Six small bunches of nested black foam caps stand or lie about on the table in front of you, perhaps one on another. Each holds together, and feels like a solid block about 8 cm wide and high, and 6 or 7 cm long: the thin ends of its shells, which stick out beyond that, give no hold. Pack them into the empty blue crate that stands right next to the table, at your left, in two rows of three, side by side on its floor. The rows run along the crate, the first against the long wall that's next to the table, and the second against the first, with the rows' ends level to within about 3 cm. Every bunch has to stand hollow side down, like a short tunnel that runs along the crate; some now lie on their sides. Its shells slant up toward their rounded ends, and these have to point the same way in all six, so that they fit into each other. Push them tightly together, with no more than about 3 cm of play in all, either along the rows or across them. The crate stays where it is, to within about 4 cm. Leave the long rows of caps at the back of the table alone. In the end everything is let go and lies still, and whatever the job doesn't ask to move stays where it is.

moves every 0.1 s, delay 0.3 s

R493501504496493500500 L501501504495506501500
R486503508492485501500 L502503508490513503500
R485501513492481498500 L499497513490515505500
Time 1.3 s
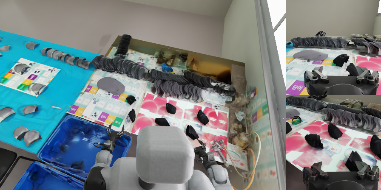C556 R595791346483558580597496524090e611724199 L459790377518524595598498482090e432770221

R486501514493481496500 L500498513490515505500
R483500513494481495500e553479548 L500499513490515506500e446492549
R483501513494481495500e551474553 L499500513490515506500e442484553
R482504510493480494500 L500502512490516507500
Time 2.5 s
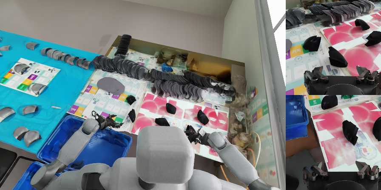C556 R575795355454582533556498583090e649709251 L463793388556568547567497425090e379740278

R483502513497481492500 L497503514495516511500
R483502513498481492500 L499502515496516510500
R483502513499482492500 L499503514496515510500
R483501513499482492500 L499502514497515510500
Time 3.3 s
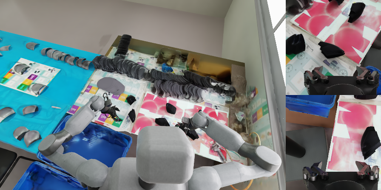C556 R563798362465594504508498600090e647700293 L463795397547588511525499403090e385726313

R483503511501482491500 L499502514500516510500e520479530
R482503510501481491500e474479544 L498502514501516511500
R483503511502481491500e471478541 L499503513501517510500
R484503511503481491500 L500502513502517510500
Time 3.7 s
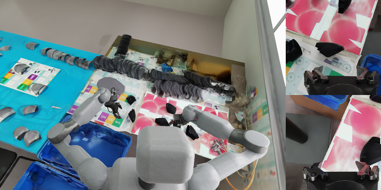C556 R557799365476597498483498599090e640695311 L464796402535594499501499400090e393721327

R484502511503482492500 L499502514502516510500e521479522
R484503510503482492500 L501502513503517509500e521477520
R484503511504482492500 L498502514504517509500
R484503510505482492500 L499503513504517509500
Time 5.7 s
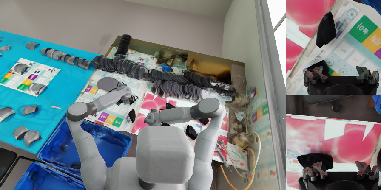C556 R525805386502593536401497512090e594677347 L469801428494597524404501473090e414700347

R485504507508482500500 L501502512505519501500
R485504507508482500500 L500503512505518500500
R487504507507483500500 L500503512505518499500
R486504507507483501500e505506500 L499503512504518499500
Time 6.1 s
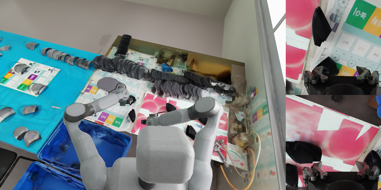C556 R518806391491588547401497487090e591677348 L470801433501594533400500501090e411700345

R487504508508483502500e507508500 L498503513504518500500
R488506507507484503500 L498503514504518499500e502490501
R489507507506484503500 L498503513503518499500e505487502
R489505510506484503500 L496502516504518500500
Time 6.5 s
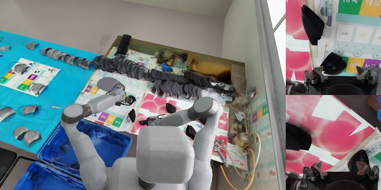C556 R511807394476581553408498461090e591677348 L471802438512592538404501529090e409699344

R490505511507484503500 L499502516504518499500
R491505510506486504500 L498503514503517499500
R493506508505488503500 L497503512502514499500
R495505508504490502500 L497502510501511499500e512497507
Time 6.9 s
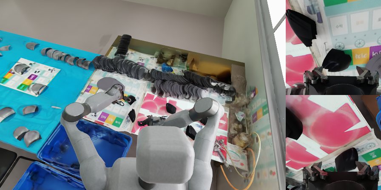C556 R504808397458574552421497439090e592680348 L472803442525589537416501554090e411697345

R498503505502495501500e505507500 L497501507501505500500e509496505
R499503504501497501500e505507500 L496500507501504501500
R496501503502495502500 L499500506501506500500
R495501505502494503500 L499501507501507500500
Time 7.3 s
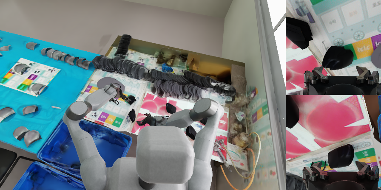C556 R501809400448570549430498428090e593682349 L472804445532588534426501567090e414697347

R498503505502495502500 L498502505501506500500
R498503505502495502500 L498501506501506500500
R497503504502495502500 L499502505501506500500
R500503503 L499502504
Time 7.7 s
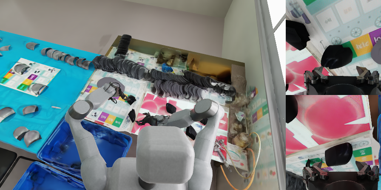C556 R498809401441566547436498423090e594684349 L472804447536588532432501574090e417698348

R503503501 L498501501
R502501500
hold
hold
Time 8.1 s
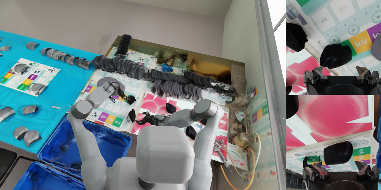C556 R497810402438564545440498420090e594686350 L472804448538587531436501577090e419699349

hold
R495511506 L505512501500498500500
R488520511500499500500 L510525502
R481525512 L515532503499498500500
R479524513 L514531507500497500500
R478524513 L513529511
R479523513 L512528511
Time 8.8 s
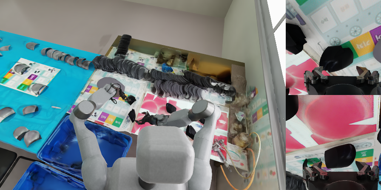C556 R495816405438564545440498420090e590691351 L475813449537588531435501576090e423704351

R484516508e495523503 L507518508
R491507502499499500460e503514500 L501506505500499499460
R497500501499500500460 L499499503500499499460
R500498502500501500460 L500498502500500500460
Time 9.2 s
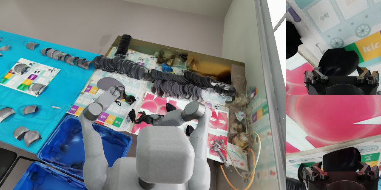C556 R488824410438565544441498419090e585699354 L480823452536588532434500575090e430712353

R499498502501500500460 L501499501500500500460
R499498501500500500460 L501499501500500500460
R499499500500500500460 L501500501500500500460
R499491501 L500492501
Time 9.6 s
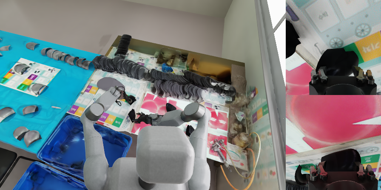C556 R487825410438565544441498420067e585701354 L480823453536588532434501575066e431714353

R499484501 L500485500
R499471501 L500472501
R500464501e516479493 L499464501
R499474502e513487495 L501475501
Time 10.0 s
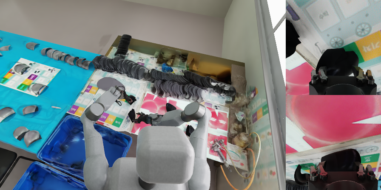C556 R487822410438565544441498419067e586699354 L480821453536588531434501575066e430711353

R500488503 L502491500
L501501498
hold
hold
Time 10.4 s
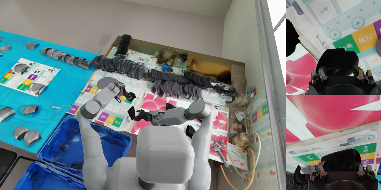C556 R487813410438565544441498420067e590694352 L480811453536588532434500575066e427705353

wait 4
R500492500497507497490 L497490491500498500490
R501483500493513493490 L495479481
R494473498492514492490 L500481486
R493472500492514493490 L506492494
R493473498492514494490e491487500 L505500498
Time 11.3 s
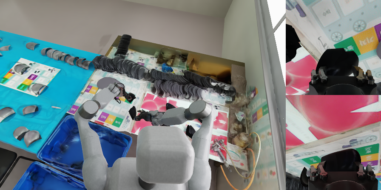C556 R490812410447571546432498427067e589691352 L477809450535588533432500573066e424703352

R495474498491514494490e491491501 L502499500
R495475496490514495490 L502499500
R496475498491515495490
R497475498491515495490
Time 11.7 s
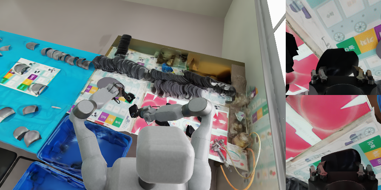C556 R490802409466582545418498443067e584684352 L478807448536588532432500573066e421700350

R498476496490514496490e489498502
R500477495490515497490e493503502
R500480492489516498490
R502484488488515498490
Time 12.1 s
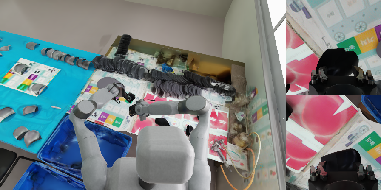C556 R491793406483591538407499463067e579680352 L478807448536588532432500574066e421700350

R503485488489515499490
R506488486489515499490e498506502
R507492484488515499490e500508502
R506498481487516501490
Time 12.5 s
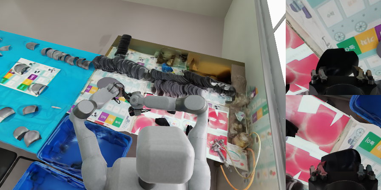C556 R493787401494597525401497486067e577680353 L478807448536588532432500574066e421700350

R509500483488517502490
R509501482488516502490
R511501482488516502490
R508502488488516503490e504498499
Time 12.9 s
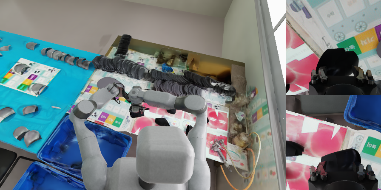C556 R496784393498600508400498508066e577682353 L479807448536588532432500574066e421700350

R506503494488516504490e502498499
R504511505490517503490
R500518508489517504490
R500525505488516505490
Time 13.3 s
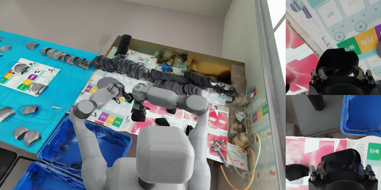C556 R499785387494599491405497530066e579684353 L479807448536588532432500574066e421700350

R499526503489516506490
R499525501489516507490e504519502
R500524501489517507490e506519501
R504525503490517506490 L496497487500498500490
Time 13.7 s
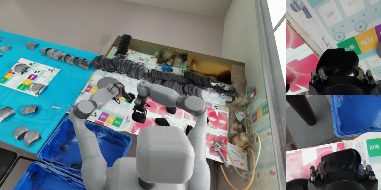C556 R499792390484596479414497551066e579690354 L479807448536588532432500574066e420699350

R502526501490517508490 L492494473500497500490
R501525500491517509490 L490495464499497499490
R501525500491517509490 L492497462499498499490
R501524500492516510490 L493498462499498500490
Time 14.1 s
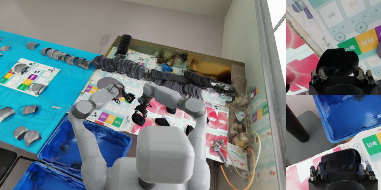C556 R497800390469590471428498570066e583699354 L477805444534587534430500572066e416697347

R502525500492516510490 L492499463499497500490
R503526499493515509490 L492500462499497499490
R502528500495513508490 L490501462499497500490
R502529499497507505490 L490502462499498500490
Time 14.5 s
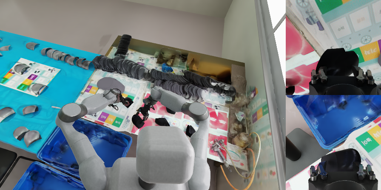C556 R497809390450581470446498584066e590709352 L474803431533587536427500569066e405693339

R502530498498503502490 L492501463499498499490
R500519499 L490502463499497500490
R499509498 L491501463500497500490
R499503499 L492501462500497499490e477505474
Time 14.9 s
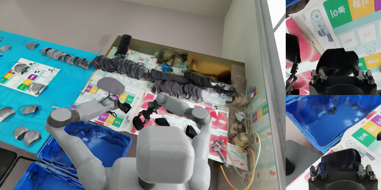C556 R498819391441576473456498590066e594717350 L470803417532587536424500566066e395692331

R500502500 L491502462499497499490e478507473
R499502499 L491501463499498500490
R499502499 L492500464499498500490
R500502499 L491501464500497500490
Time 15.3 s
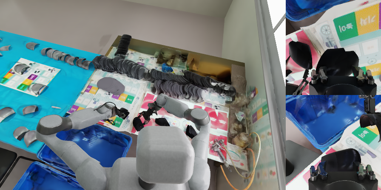C556 R497821391441576473456498590066e593719350 L466804403530587538421500561066e387692321

L491502464500497500490
L492502463499497499490
L491501464499497499490
L490502463499497500490
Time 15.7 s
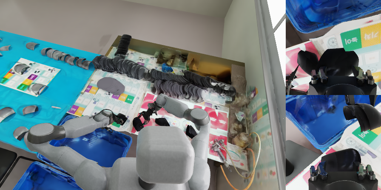C556 R497821390441576473456498590066e593719350 L462804389528587540419500558066e380694310

L491502463500497500490
L492504464500497500490
L492507464
L492510465499497499490
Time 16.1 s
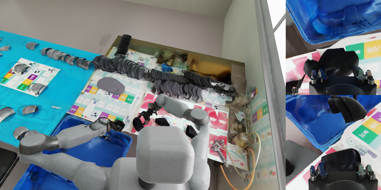C556 R497821390441576473456498590066e593719350 L458804376526587541416500554066e374698297

L491512465499496499490
L492518466499497500490
L492524468499497500490
L492525471499497500490
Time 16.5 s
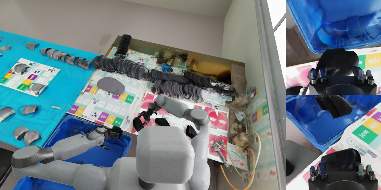C556 R497821390441576473456498590066e593719350 L455807363525587542414500551066e371702284

L493529475498496500490
L495532478499496500490
L494533480499497500490e503505517
L494536483498498501490e504508522
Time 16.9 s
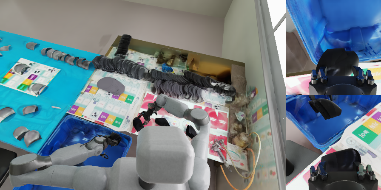C556 R497821390441576473456498590066e593719350 L453815353523587544412500547066e371704280

L494536490499497501490
L496537493499497500490
L496539494499497501490
L495540495499497501490
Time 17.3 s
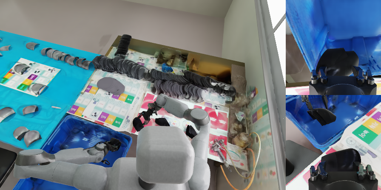C556 R497821390441576473456498590066e593719350 L452828348522587545410500543066e372707289

L497539496499497501490
L495538498499497501490
L497537499499497501490
L496538499499497501490
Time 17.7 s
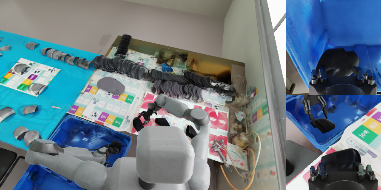C556 R497821390441576473456498590066e593719350 L451843346520587545408501539066e377713304

L497536499500497501490e513528510
L496523498e506519502
L497520498
L499520501
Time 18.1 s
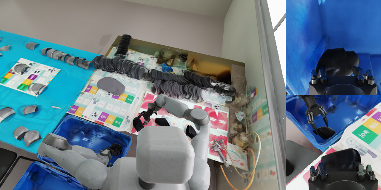C556 R497821390441576473456498590066e593719350 L452857347518587545406501535066e383722312

L498521500
L497516500
L498512501
L499510502
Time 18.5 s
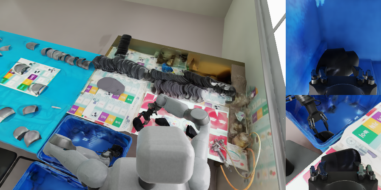C556 R497821390441576473456498590066e593719350 L451864347517587546406500534066e386728314

L500509502
L500508501
L499508501
L499507501
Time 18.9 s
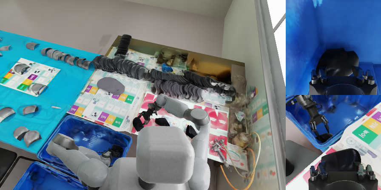C556 R497821390441576473456498590066e593719350 L452868348517587546406500534066e388731316

L500507502
L500505501
L499503499
L498502498
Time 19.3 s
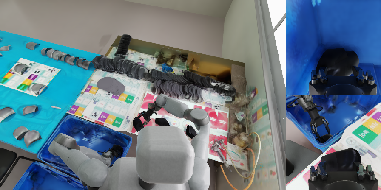C556 R497821390441576473456498590067e593719350 L452870349517587546406500534066e389733317

L499501498
L499501499
L499501499
L499501499
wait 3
R500500500500500500524 L500500500500500500514
R500500500500500500524 L501500501500500500513
R505488502500500500521 L501487501500500500511
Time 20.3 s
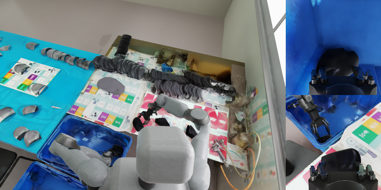C556 R497821390441576473456498590067e593719350 L452871349517587546406500534066e390733317

R509476504500500500507 L501474501
R518467508501500499500 L501463501499498500500
R523464510 L502459499497496501500
R529473508503500496500 L504463500493491501500
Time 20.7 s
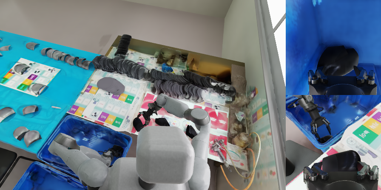C556 R499818390441576472456499590089e595717350 L452867349516588545406500534077e388730316

R533483507504500493500 L505469501490487502500
R535490503504499492500 L506470504490486502512
R535493503504499492500 L506470504490485501512e495491496
R536495502504500492500 L504470504489485501509e496492496
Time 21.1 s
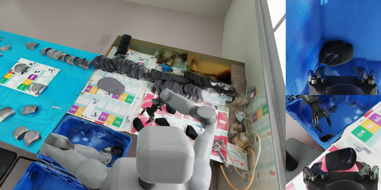C556 R509808394446580475456498590089e601710348 L451854348508593537402500522077e383722313

R535495502504500492500 L505470505490485500500
R536496502504499492500 L505469507491484500500
R535496502505499492500 L504470506491484500500
R536497502504500491500 L505469507491485498500
